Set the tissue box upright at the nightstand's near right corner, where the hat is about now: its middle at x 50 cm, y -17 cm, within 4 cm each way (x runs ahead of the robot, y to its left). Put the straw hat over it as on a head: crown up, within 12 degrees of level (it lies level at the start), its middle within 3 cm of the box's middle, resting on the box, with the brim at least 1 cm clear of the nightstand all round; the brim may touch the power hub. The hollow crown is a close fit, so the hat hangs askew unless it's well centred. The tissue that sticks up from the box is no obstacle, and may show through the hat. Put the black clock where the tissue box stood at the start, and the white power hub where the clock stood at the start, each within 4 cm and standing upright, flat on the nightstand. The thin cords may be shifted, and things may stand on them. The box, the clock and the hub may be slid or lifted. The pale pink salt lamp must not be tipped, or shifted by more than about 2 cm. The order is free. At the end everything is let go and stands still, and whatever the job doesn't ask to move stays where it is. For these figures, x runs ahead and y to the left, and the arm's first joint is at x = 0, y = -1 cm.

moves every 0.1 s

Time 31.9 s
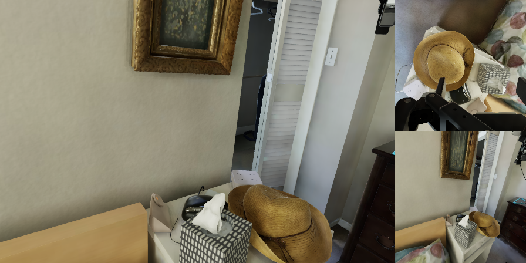C520 R585492372500600490447492416088e678418302

R492512503501503499493
R484524506501506499493
R476536509502509498495
R478532507501507498500
R476534508502508498493
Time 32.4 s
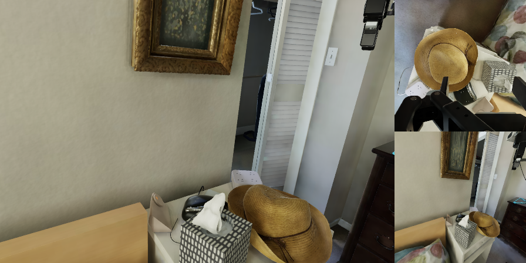C520 R580500374501600491441493419080e673417304

R475533509502509499493
R472536510502510499495
R478529508502508499500
R477531508502508499492
R476532509502509499492
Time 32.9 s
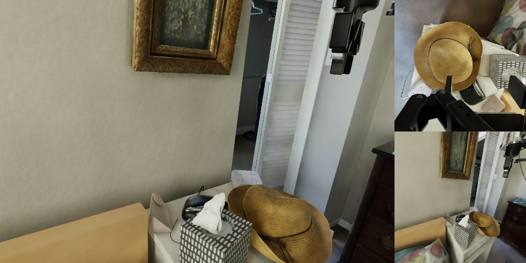C520 R572513377502600493434496425068e664416310

R473536510502510499494
R478529508502508499500
R477530509502508499494
R475531511502509499494
R471534512502510498495
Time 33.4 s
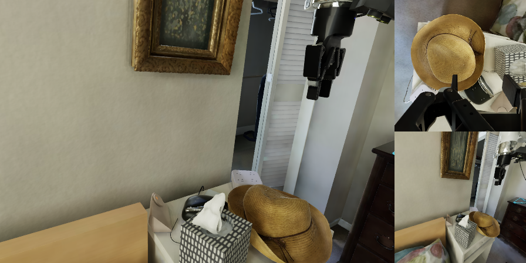C520 R565525379503600495426499433059e654416315

R475527511502508498500
R473529513502508498493
R471530514502509498493
R469534515503510498493
R474527513503508498500
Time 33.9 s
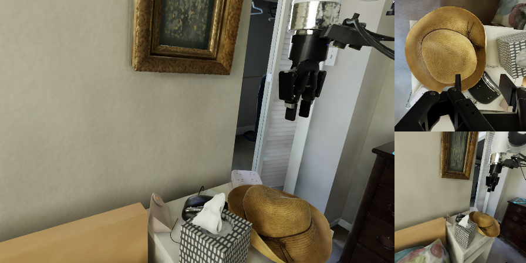C520 R557537382504600496419501441052e643418322

R473529514503508498492
R471531514503508498492
R468534515503509498495
R473528513503507498500
R472530513503507498493
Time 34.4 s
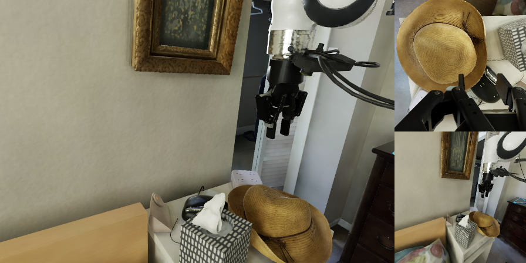C520 R549549385506600497414503450044e631423328

R470532514503508498493
R468535515504509498494
R473529513503507498500
R472531514503508497493
R470533515503508497493
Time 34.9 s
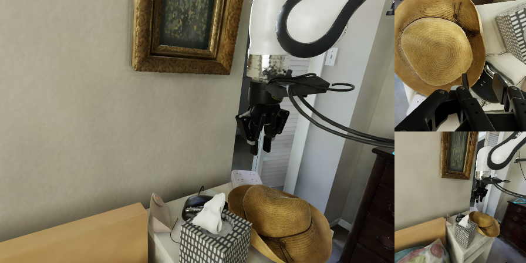C520 R541561387508600498409506458033e620430333

R467536517504509498495
R473530515504507498500
R474533515504508498493
R474535516504509498493
R474536516504509498495
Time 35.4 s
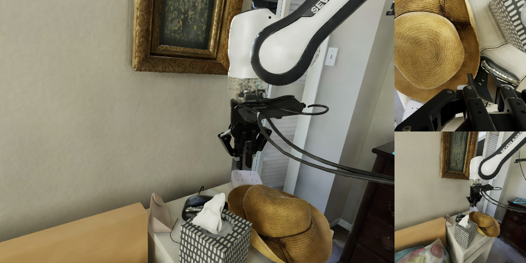C520 R533573390509600499405509469023e610439337

R479528514504507498500
R484527512503504498500
R489525510503502499500
R492523509
R494521509
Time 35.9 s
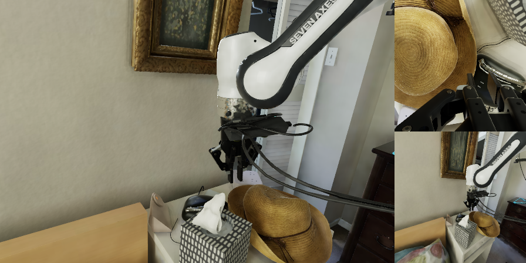C520 R530583392511599500404510473023e604447340

R495517508
R495513507
R494511507
R494510506
R495510506
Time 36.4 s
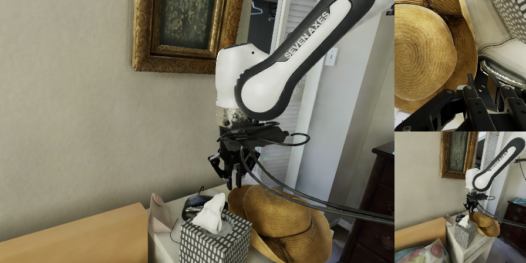C520 R530589392511599500404511473023e602450341

R495510506
R495508506
R495505506
R495502506
R495500506
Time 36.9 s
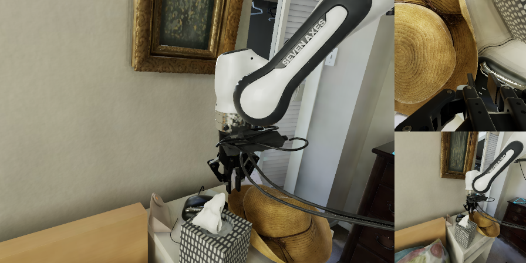C520 R530591392511599500404511473023e601451342

R496500506
R497500504
R498501503
R499501501
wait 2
R500515502
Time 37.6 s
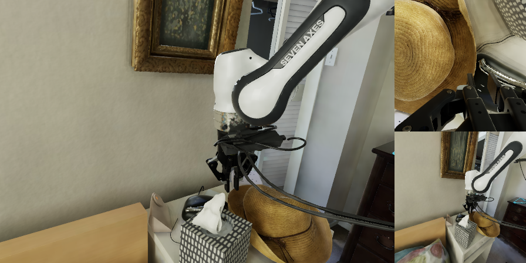C520 R529591393511599501404511473023e600452342

R501528502
R501531502
R501533502501499500500
R500529502
R499525502
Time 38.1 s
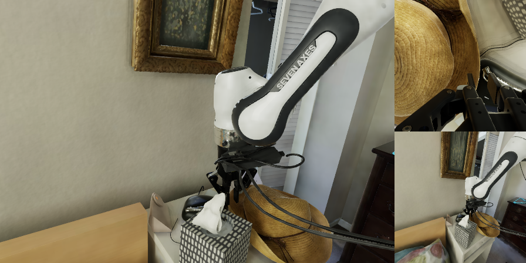C520 R530601393511599501404511473023e597458343

R499520503
R499516503500499500500
R499511503
R499509502
R499508502
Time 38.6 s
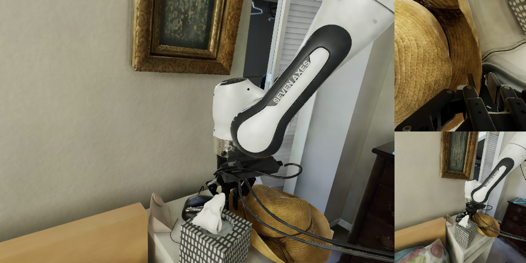C520 R530607393511599502404511473023e595462344

R499509502
R500509502
R500508502
R500507502
R500505502500499500476
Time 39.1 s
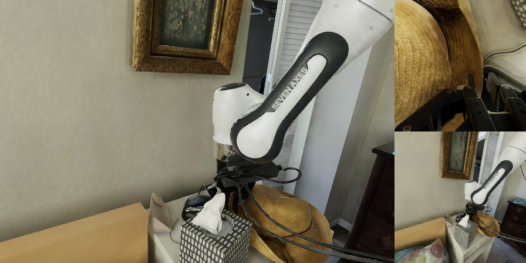C520 R530610393511599502404511473022e595464344

R499503502500499500476
R499501502500499500479
R499500502500499500488
R500501502500499500494
hold
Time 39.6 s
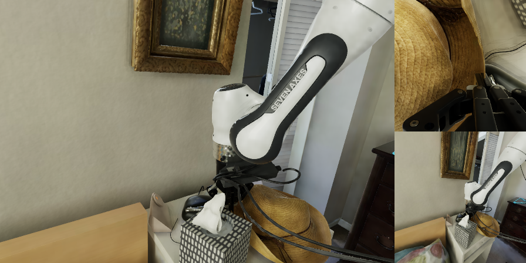C520 R530610394511599502405511472004e594464345

hold
hold
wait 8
R501490501
R501480501
R500457500
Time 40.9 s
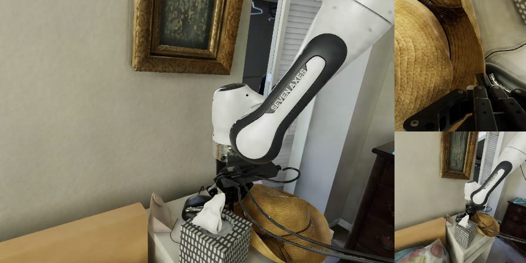C520 R530609395511599503405511471003e595463344

R498435497
R498416492
R503429488
R507427484
R506433478
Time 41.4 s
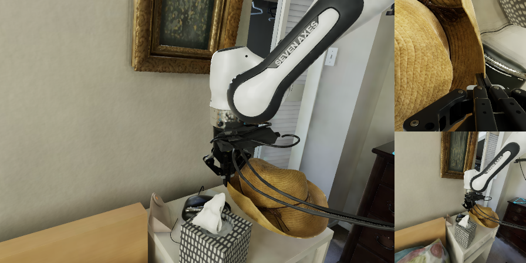C520 R526588397509599503405510471003e600453342

R502433474
R491445466
R483457460498502498497
R482472461498503498497
R476483460498504499497
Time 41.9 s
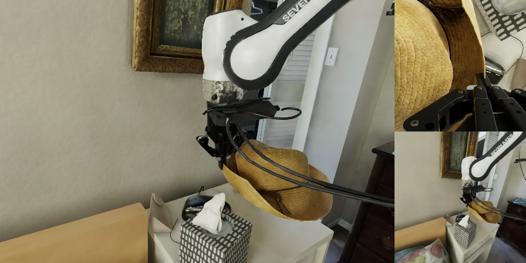C520 R520573389510599503405510470003e603446336

R472490461499505499497
R467493461499505499497
R473495469498505498497
R471497469498505498497
R468497468498505499497
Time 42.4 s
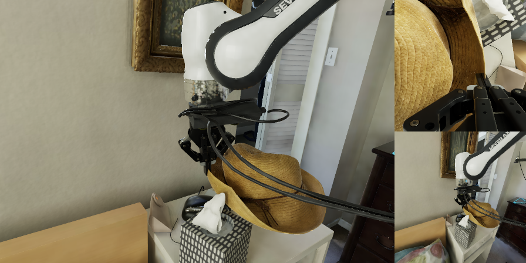C520 R510572379510599503405511472003e599448332

R463497464498505499497
R470496469498504499497
R469496467498505499497
R467496466498505499497
R465496464498505499497
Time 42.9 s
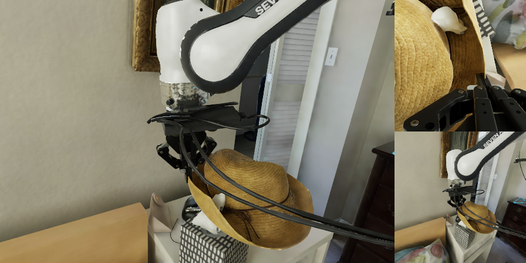C520 R499572370510599504404511473003e594454330

R470496467498505499497
R472497469497504499497
R476496472497504499497
R478496475497504499497
R481495476497505499497
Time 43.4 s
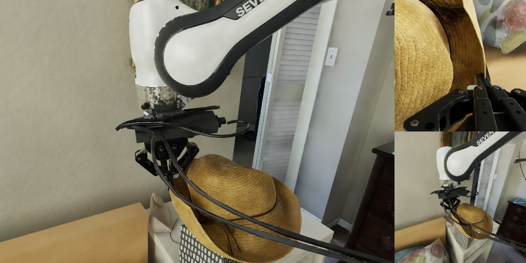C520 R490573363510599504404511474003e589460328

R483495477497505499497
R486495478497504499497
R488494479497504499497
R489494480497504499497
R489494480497504499497
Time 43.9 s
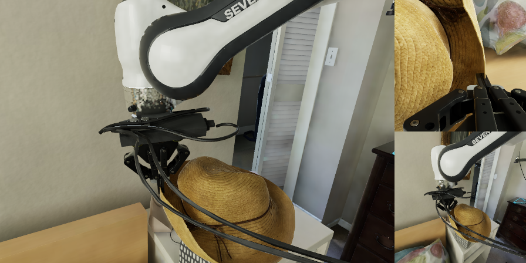C520 R486573361510599504404511475003e587464327

R490494480496504499497
R492494481496504499497
R494494483496504499497
R496494484497503499497
R498493485497503499497
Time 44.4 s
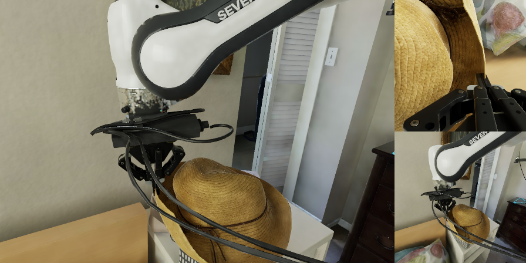C520 R484573360510599504404511476003e586466326

R498493484497503499497
R499493485497503499497
R499493485497503499497
R499493485497503499497
R499493485497503499497
R499493485497503499497
R499493487497503499497
R500495491498502500497
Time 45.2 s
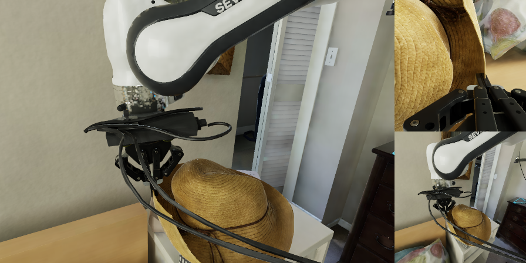C520 R483572356511599502403511477003e586466326

R500497496
R502499499
R502499500
R502499500
R502499500
R502499500
R502499500
R502499500
R502499500
R502499501
R502499501
R502499501
R504514500500499499497
R505529499500498499497
R505531499
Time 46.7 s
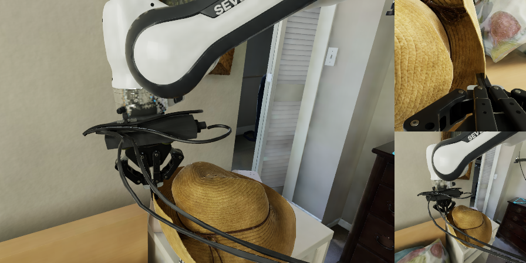C520 R484575355512599501403512478003e586467325

R502538499
R499537500
R497530501
R496526501
R495523501
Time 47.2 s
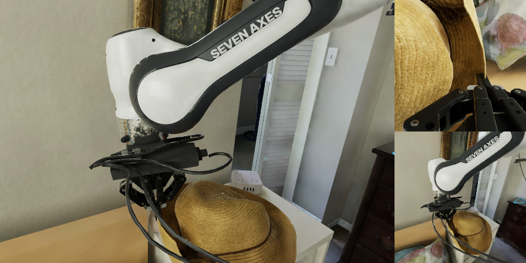C520 R486586355514599501404514477003e584472326

R495520502
R494518502
R495517502
R496518502
R497519502
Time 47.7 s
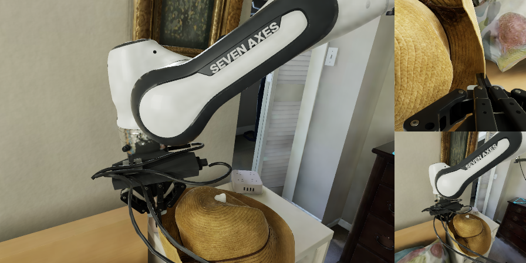C520 R486590355513599501403513477003e583474326

R498518502
R498517502
R497513502
R497510502
R497507502
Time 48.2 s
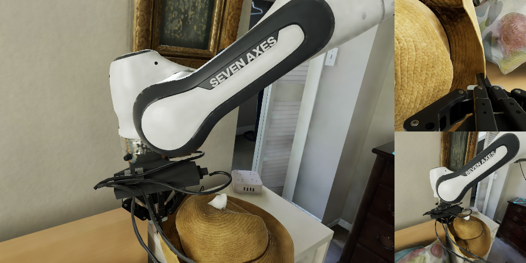C520 R486593355513599501404513477003e583476326

R496506502
R496505502
R496505502
R496505502
R496505502
R496505502
R497505502
R497504501
R498502501
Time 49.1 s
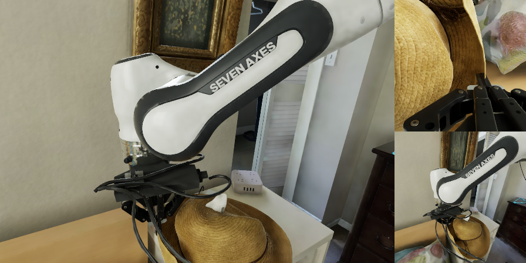C520 R486595355512599501403512477003e583476326

hold
R498499501
R498499501
R498499501
hold
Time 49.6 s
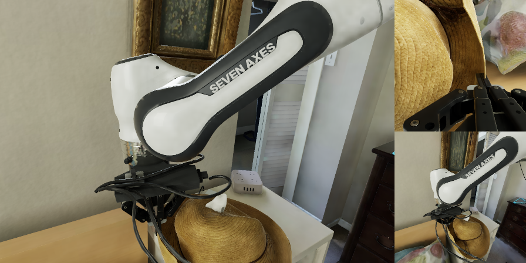C520 R486595355512599501404512477003e583477326

hold
hold
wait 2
R506501504
R511501507
R522501515
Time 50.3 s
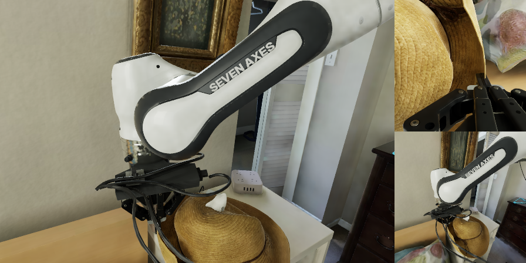C520 R486595357511599501403511476003e583476327

R533501521
R542499526
R549497528
R553496527
R555495524
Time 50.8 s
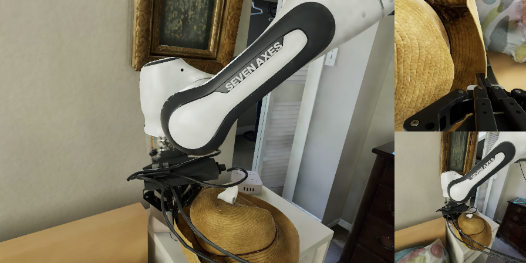C520 R495596367510599502403510477003e586470331

R555494522
R555494520
R554493520500499499498
R554493519
R554493519
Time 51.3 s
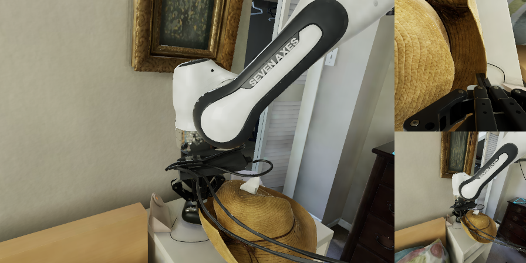C520 R509597378510599502403511476002e591462335

R554493519
R553493519
R552492519
R552492519500500500498
R550492518
